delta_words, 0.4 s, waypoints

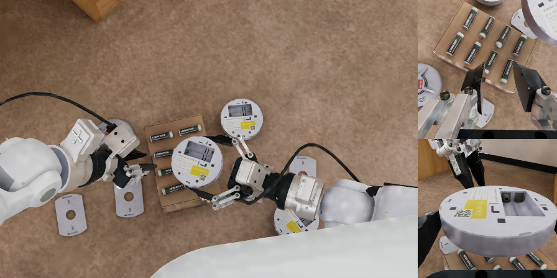R -28 978 263, -92 18 36, 35 -10 93, 97. L -117 996 267, 49 84 24, 62 -14 -77, 32. Camera 1192, 0 95 30, 100 0 0

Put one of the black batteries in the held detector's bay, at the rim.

R up 2 tipnear 3 tipleft 1 close 41 L left 5 down 47 away 4 tipaway 5 cw 15 tipleft 1 close 1
